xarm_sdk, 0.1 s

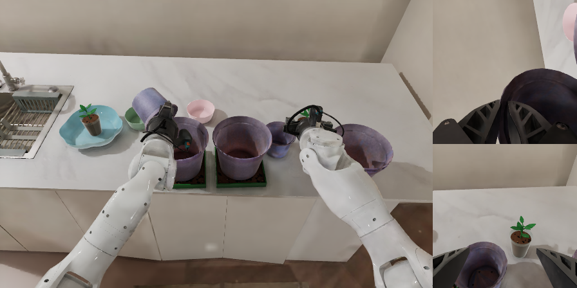R 678 -302 236, 90 -14 -42, -15 -99 0, 69. L 683 118 296, 100 -5 -4, -2 26 -96, 5. Camera 3 1 877, 67 -3 -74, -3 -100 2
right.set_servo_cartesian([678.4, -301.7, 235.8, 179.9, -65.1, -8.7])
right.set_gripper_position(769)
left.set_servo_cartesian([682.8, 118.5, 296.5, -92.2, 15.1, -93.3])
left.set_gripper_position(57)

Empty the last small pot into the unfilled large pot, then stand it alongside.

right.set_servo_cartesian([678.4, -301.6, 235.7, 180.0, -65.2, -8.8])
right.set_gripper_position(783)
left.set_servo_cartesian([690.9, 145.1, 308.1, -94.5, 6.1, -90.3])
left.set_gripper_position(0)
